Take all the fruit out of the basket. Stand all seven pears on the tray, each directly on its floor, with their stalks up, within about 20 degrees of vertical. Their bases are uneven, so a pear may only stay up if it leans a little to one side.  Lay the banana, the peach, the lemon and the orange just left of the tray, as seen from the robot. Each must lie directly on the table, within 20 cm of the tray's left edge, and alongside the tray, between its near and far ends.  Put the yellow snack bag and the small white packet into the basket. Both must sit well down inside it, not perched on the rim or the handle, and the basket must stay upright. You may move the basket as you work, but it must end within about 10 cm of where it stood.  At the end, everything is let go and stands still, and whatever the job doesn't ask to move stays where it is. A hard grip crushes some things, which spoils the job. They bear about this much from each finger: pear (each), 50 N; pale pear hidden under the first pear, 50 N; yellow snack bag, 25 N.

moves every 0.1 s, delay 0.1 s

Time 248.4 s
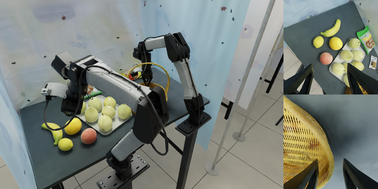C535 R507665508502600491492509599046 L429619392455584529496466594064

R494508501
R495507501
R495505501
R494504501
R495504501
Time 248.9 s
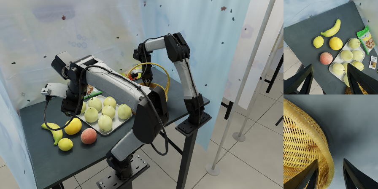C535 R507667508502600491492509599046 L429619392455584529496466594064

R495503501
R496503501
R497502500
R498502500
R499501499
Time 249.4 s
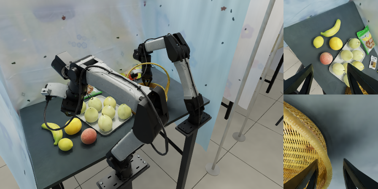C535 R506668509501600493492507599046 L429619392455584529496466594064

hold
R499500499499500500495
R499501499499500500495
R499500499499500500494
R499500499499500500494
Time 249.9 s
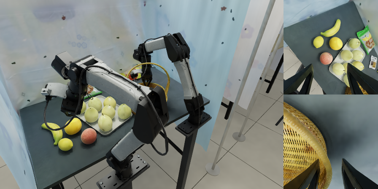C535 R506668509501600493492507599041 L429619392455584529496466594064

R499500499499500500494
R499500499499500500494
R499500499499500500494
R500500499499500500494
R500500500500500500494
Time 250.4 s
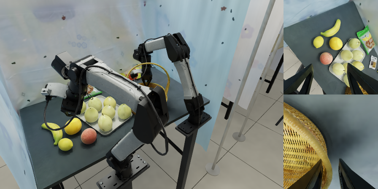C535 R506668509500600492492508599030 L429619392455584529496466594064

R500500500500500500494
R500500500500500500494
R500500500500500500494
R500500500500500500494
R500500500500500500494
